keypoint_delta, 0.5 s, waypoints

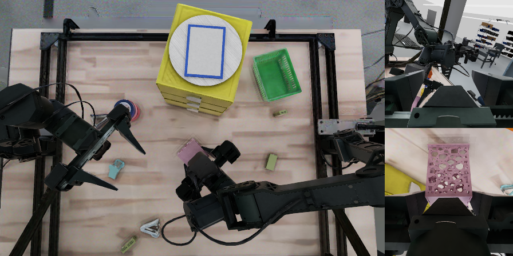R 19 596 -38, -44 78 45, -71 1 -70, 64. L -119 405 -44, 82 -1 -58, -56 -27 -79, 78. Camera 699, 2 100 8, 100 -2 0

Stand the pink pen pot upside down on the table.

R500513503487501487510500505 L500500500497499496502501503
